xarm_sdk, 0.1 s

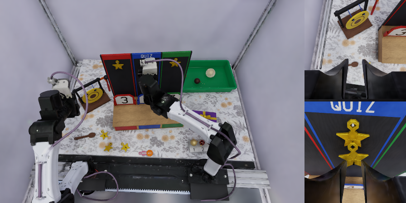R 397 16 329, 98 12 -16, 13 -99 5, 29. L 226 338 304, 81 12 -58, 14 -99 -1, 28. Camera -148 -20 999, 51 1 -86, 4 -100 1
right.set_servo_cartesian([396.8, 16.1, 329.2, 161.4, -80.4, 25.7])
right.set_gripper_position(293)
left.set_servo_cartesian([225.8, 338.3, 303.6, -179.5, -54.8, 7.7])
left.set_gripper_position(284)

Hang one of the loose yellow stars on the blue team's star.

right.set_servo_cartesian([398.9, 17.3, 328.9, 159.8, -80.2, 27.0])
right.set_gripper_position(175)
left.set_servo_cartesian([226.1, 338.5, 303.6, -179.4, -54.9, 7.7])
left.set_gripper_position(283)
